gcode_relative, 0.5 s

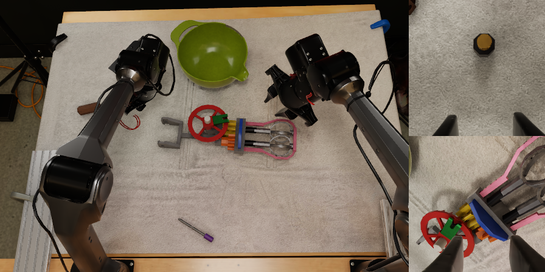R 356 -84 166, 15 37 -92, -72 -59 -36, 32. L 433 240 71, 21 29 -94, 80 -60 -1, 37. Camera -33 17 968, 37 6 -93, 0 -100 -7

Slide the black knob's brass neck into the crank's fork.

T1 G91 G1 X-2.0 Y-13.1 Z5.0 A-0.8 B-2.8 C2.8 S31.5
T2 G91 G1 X7.0 Y16.7 Z-3.6 A4.1 B-1.6 C-2.9 S37.0
